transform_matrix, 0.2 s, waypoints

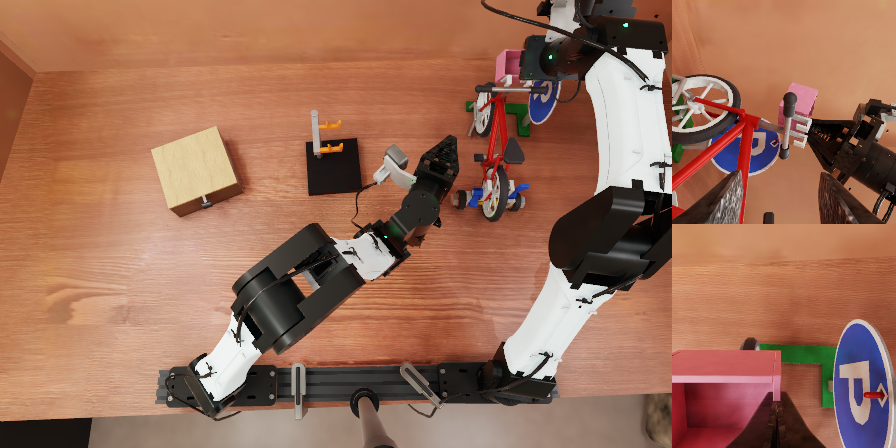R 556 -333 213, 59 -4 -80, -6 -100 0, 3. L 409 -172 170, 89 -46 3, -2 3 100, 39. Camera 60 23 786, 32 2 -95, -1 -100 -2
right matrix: 0.802 -0.061 0.594 0.556 -0.050 -0.998 -0.035 -0.333 0.595 -0.001 -0.804 0.213; gripper: 0.003
left matrix: 0.464 -0.021 0.886 0.409 0.886 0.034 -0.463 -0.172 -0.021 0.999 0.035 0.170; gripper: 0.039

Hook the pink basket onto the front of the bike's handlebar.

right matrix: 0.800 -0.053 0.597 0.554 -0.043 -0.999 -0.031 -0.327 0.598 0.000 -0.802 0.215; gripper: 0.000
left matrix: 0.464 -0.019 0.886 0.409 0.886 0.034 -0.463 -0.172 -0.021 0.999 0.032 0.170; gripper: 0.040
